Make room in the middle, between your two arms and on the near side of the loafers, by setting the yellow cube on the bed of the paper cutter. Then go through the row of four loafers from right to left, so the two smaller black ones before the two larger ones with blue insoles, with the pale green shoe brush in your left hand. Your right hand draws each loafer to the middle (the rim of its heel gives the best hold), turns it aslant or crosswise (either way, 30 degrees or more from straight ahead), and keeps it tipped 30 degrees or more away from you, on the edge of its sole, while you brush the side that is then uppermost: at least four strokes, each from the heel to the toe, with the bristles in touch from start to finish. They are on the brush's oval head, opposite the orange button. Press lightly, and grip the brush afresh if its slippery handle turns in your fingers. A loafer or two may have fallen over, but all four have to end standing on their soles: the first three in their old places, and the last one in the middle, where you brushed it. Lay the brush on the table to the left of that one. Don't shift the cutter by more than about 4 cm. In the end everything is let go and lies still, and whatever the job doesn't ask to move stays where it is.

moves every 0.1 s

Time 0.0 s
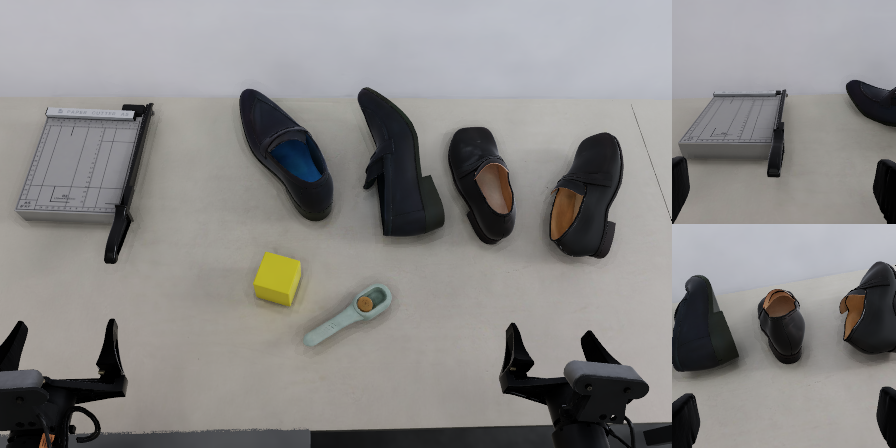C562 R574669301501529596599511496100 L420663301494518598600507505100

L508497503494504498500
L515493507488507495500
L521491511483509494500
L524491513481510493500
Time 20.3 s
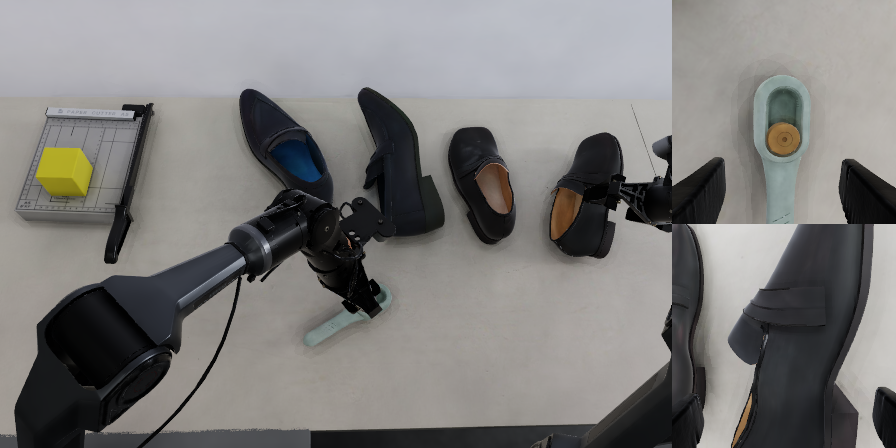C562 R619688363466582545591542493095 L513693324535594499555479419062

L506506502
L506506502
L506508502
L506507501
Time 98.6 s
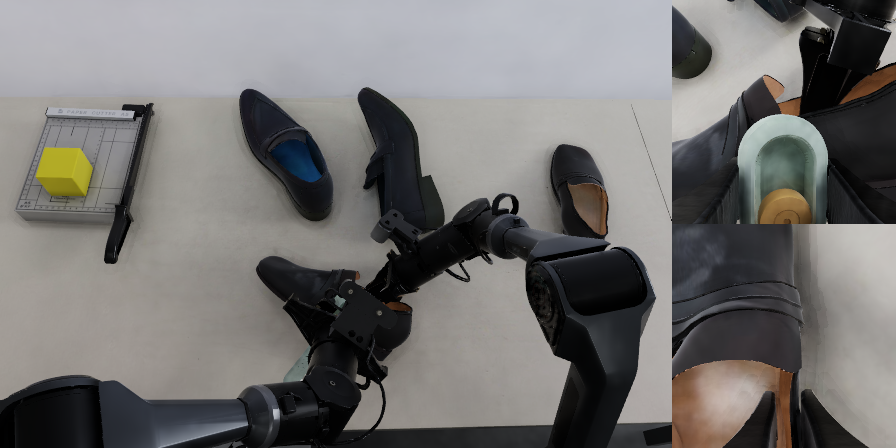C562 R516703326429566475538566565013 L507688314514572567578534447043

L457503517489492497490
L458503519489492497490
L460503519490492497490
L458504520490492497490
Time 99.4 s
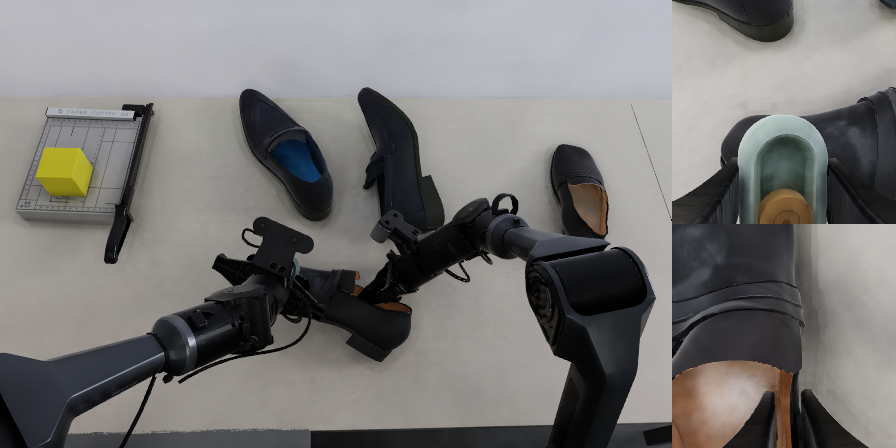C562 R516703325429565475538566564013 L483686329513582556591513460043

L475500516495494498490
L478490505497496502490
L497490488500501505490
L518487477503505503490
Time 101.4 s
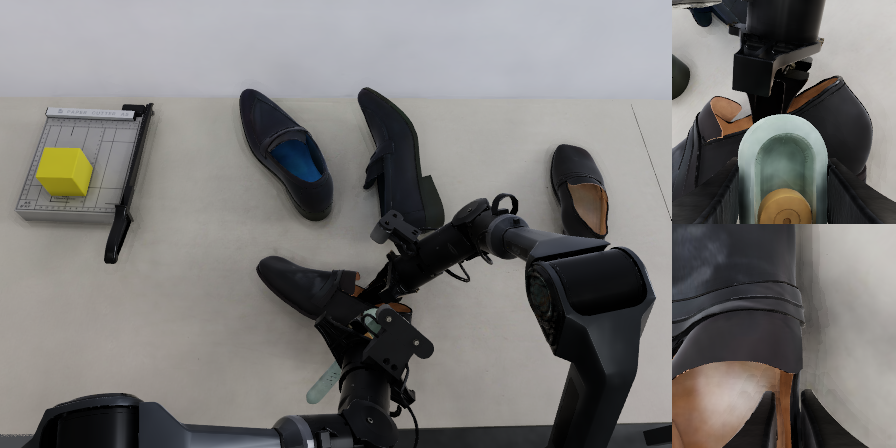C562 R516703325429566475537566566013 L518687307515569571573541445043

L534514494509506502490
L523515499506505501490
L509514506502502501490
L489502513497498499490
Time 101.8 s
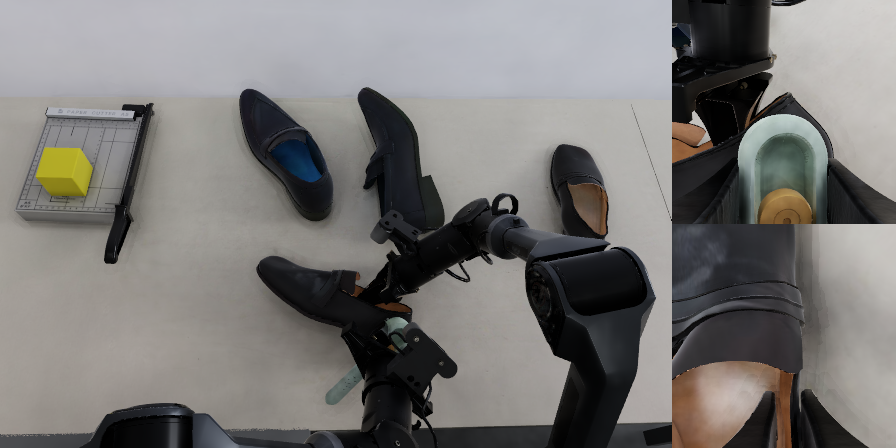C562 R516704325429566475537566566013 L525691306518565574568546443043

L476493517493495497490
L463494520492492497490
L452496521492490498490
L448500518492490500490
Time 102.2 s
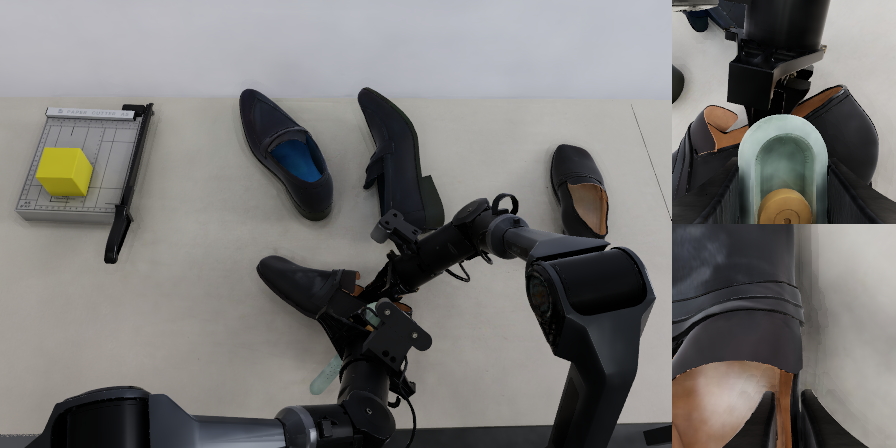C562 R516704326429566475538565566013 L516688311517569571575538445043

L451501514491492500490
L452502514490492499490
L454503515489493498490
L456503517489492497490
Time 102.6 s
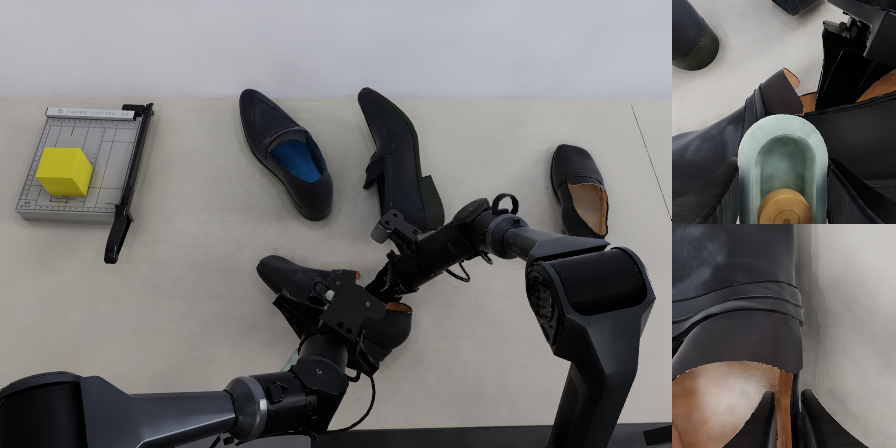C562 R516704326429566475538565566013 L502687316514575565580530449043

L458504519489492497490
L459504519490492497490
L458504520490492497490
L460503521492492496490
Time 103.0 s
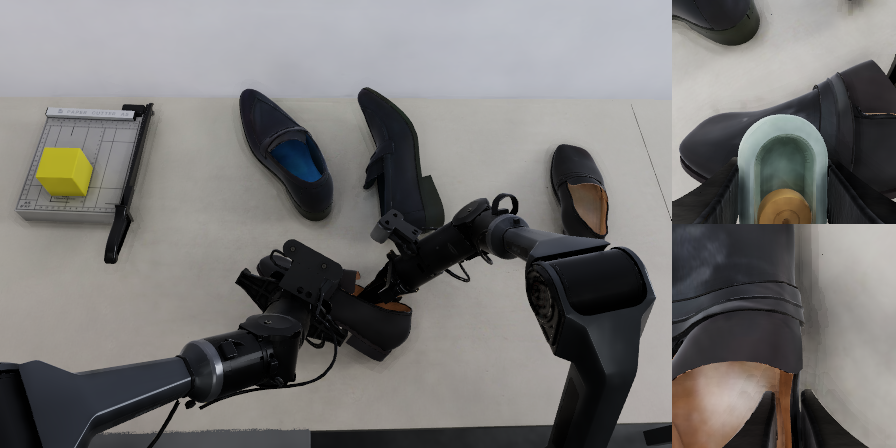C562 R516704326429566475538566565013 L491687322512580559586521453043

L462503521492492496490
L466506524493491495490
L467510527493491495490
L475500516495494498490
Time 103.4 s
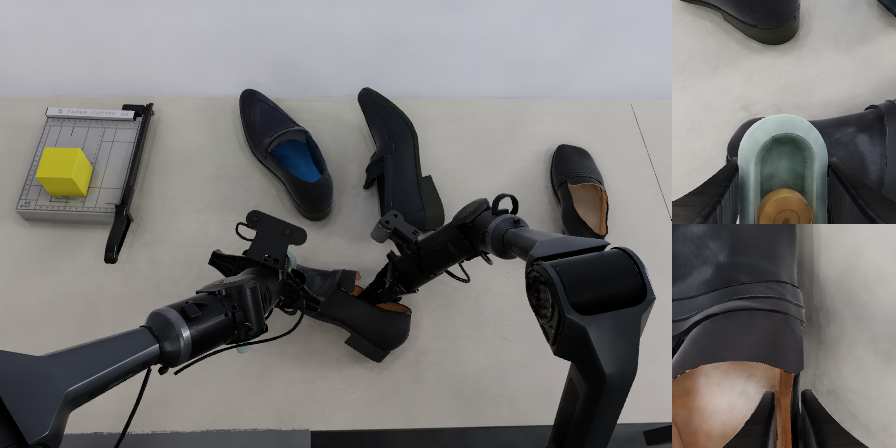C562 R516703325429565475538567564013 L483686330514582555591511461043

L479490505497496502490
L497491488500501505490
L519489478504505504490
L529491476505507502490
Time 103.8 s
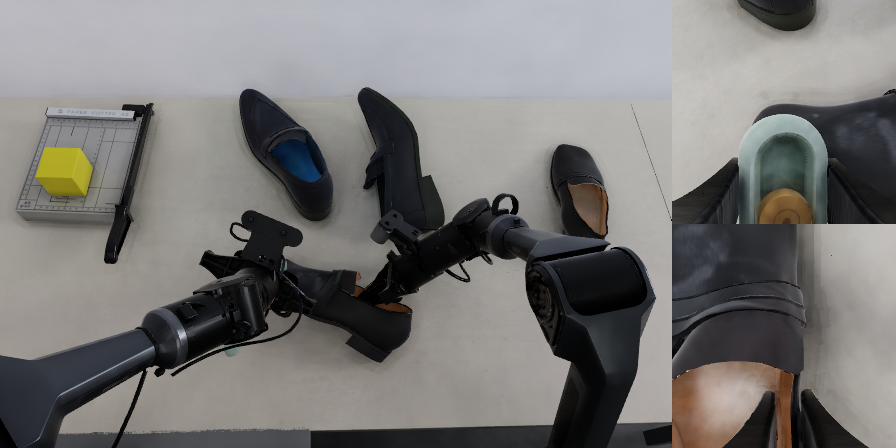C562 R516703325429566475537566566013 L481685328508583554590517460043

L531492475506507503490
L530493476507507503490
L527495477506506504490
L517498485504504503490
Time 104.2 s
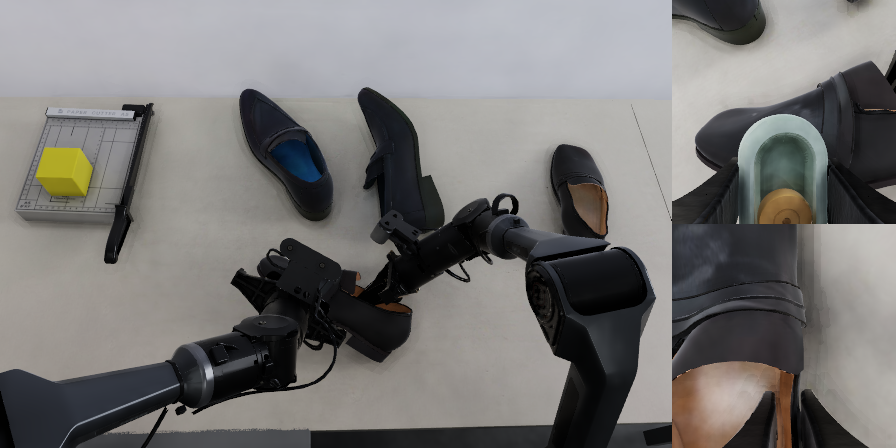C562 R516703325429566475537566566013 L491682320511580559586523454043

L514498487503503502490
L512499488503502502490
L512499489503502502490
L511499490502502502490
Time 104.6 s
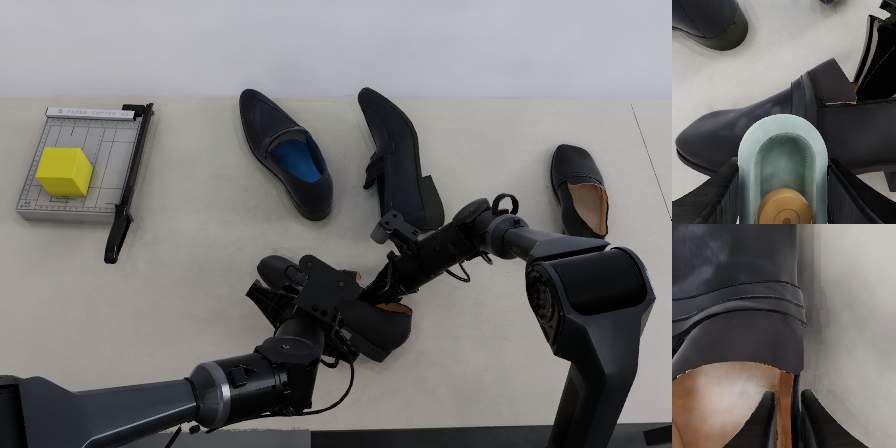C562 R516703325429566475537566566013 L496682316511578562583527452043

L509499492502502502490
L507499494
L506499495502501501490
L506499495502501501490
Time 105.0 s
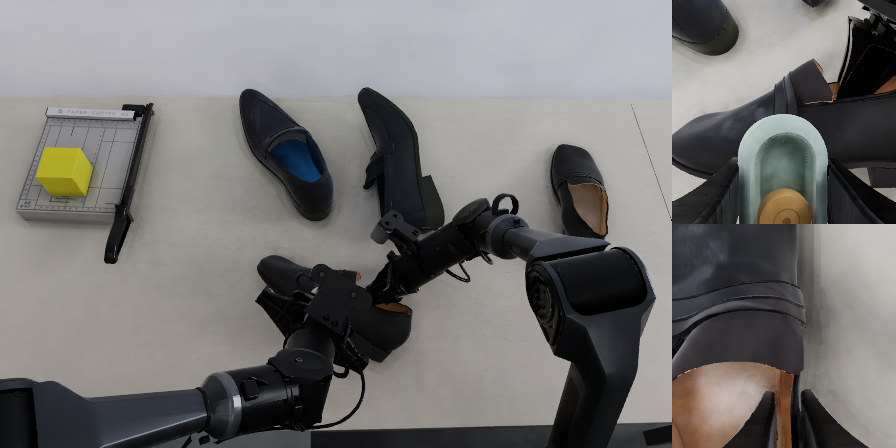C562 R516703325429566475537566566013 L498682314511577563582529451043

L506499494501502501490
L505499495
L502500498
hold
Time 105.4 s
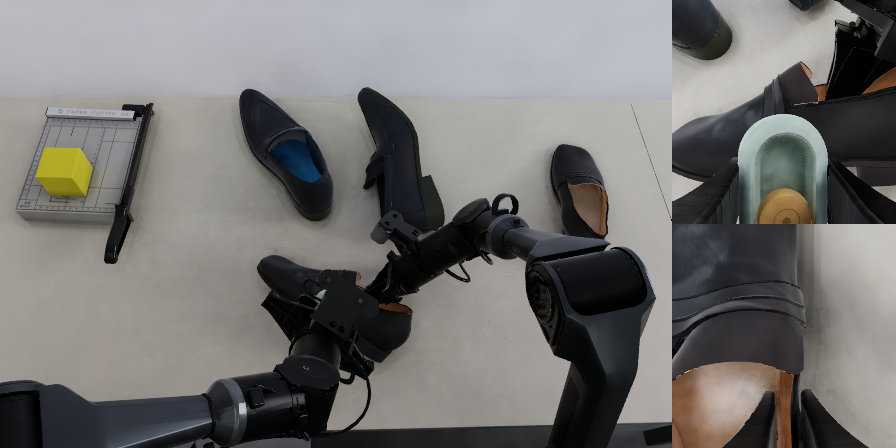C562 R516703325429566475537566566013 L500681313511577563581530450043

hold
hold
L513503495503503503490
L527505490505506504490
L530505489505506503490
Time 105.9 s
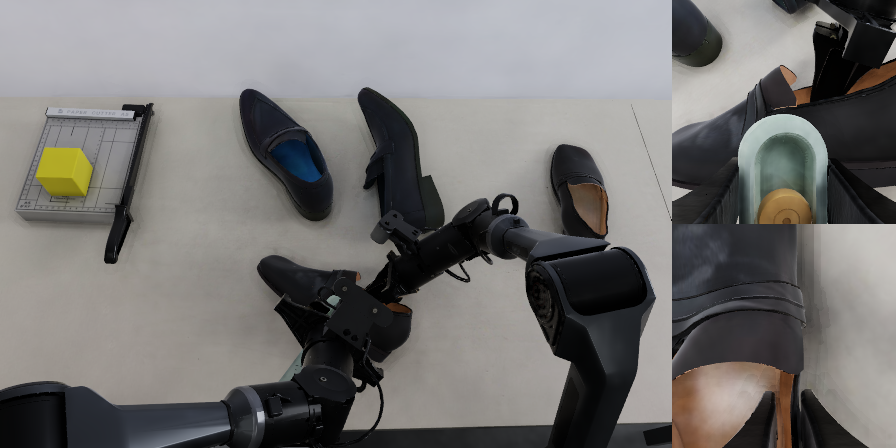C562 R516703325429566475537566566013 L504682311511575565579533448043

L533504488506506503490
L535504488507506503490
L531504490506506503490
L531510492506506502490
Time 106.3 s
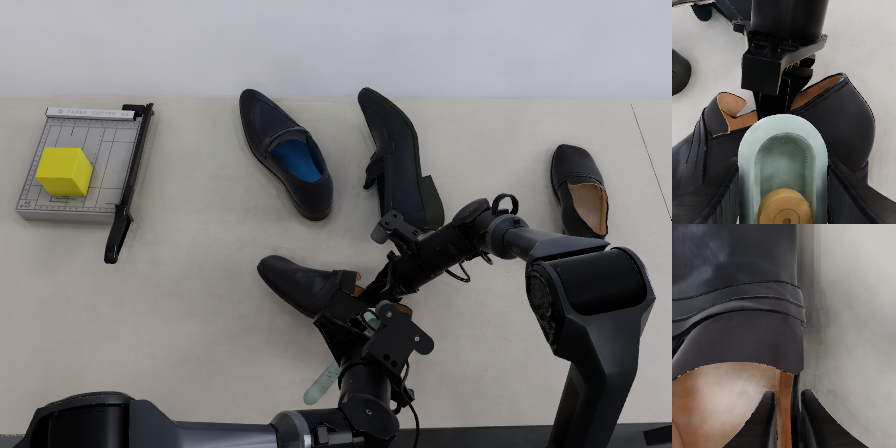C562 R516703325429566475537566565013 L516685307514572568572540444043

L531515494508506502490
L526515496507505502490
L515513501504503501490
L504511508
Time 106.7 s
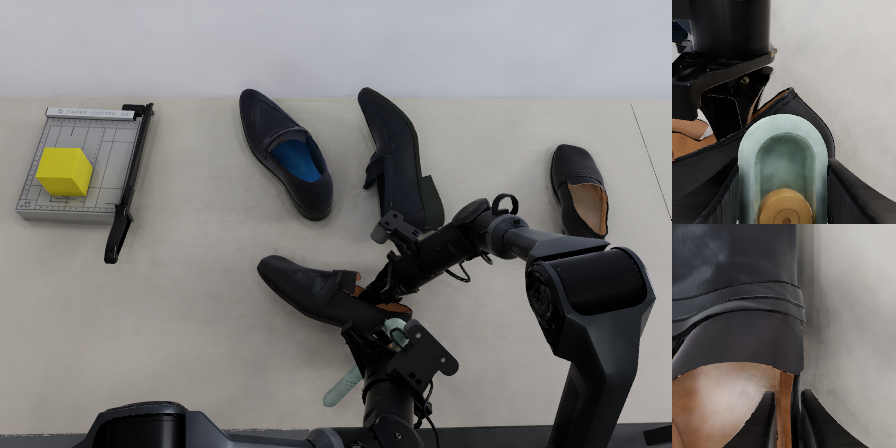C562 R516704325429566475537566566013 L524691306516568572567546442043

L489501513497498498490
L478492517493496497490
L464492520492493497490
L455494520492491499490
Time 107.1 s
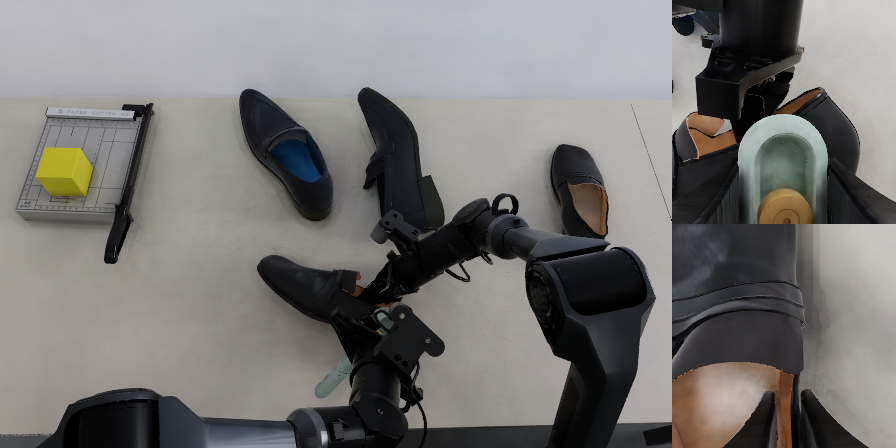C562 R516704325429566475537565566013 L518688310516571569571540442043

L452499517492491499490
L456500513491492498490
L456501514490493498490
L457501515489493497490
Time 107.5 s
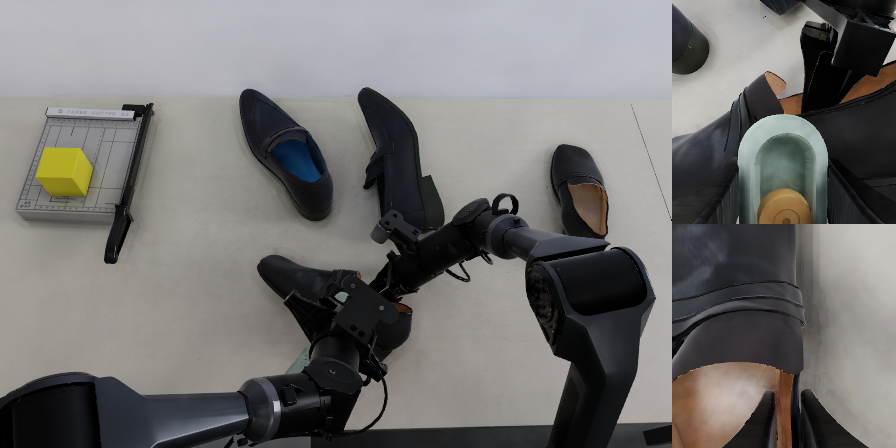C562 R516704325429566475538565566013 L505687315512576564577533446043

L459502518489493497490
L461502519489492496490
L463501520490492495490
L462502520491492496490
